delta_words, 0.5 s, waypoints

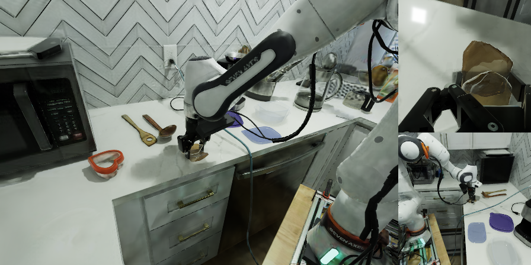R 7 457 569, 0 100 0, -76 0 -65, 64. Camera 468, 3 54 84, 100 -5 0

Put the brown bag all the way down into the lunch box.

R right 4 up 3 tipaway 0 close 39
